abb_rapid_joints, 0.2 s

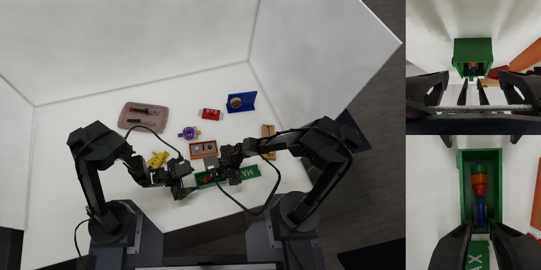R joints 38 10 54 47 22 -104, 179 -76 54, -5 34 -94, 99 16 1, 19. L joints -39 18 69 40 -47 -2, 160 35 63, 15 -74 -65, 98 18 2, 67. Camera -118 6 942, 47 -2 -88, -5 -100 -1
T_ROB_R: MoveAbsJ [38.0,9.9,54.3,47.1,22.1,-104.5], vmax, fine, tool0;
T_ROB_R: g_MoveTo 19.2;
T_ROB_L: MoveAbsJ [-39.4,18.0,68.9,40.2,-47.2,-1.7], vmax, fine, tool0;
T_ROB_L: g_MoveTo 67.1;

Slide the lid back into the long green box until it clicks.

T_ROB_R: MoveAbsJ [37.9,1.7,60.0,41.6,23.2,-94.9], vmax, fine, tool0;
T_ROB_R: g_MoveTo 18.1;
T_ROB_L: MoveAbsJ [-41.6,18.4,66.7,39.0,-45.7,-3.0], vmax, fine, tool0;
T_ROB_L: g_MoveTo 67.4;
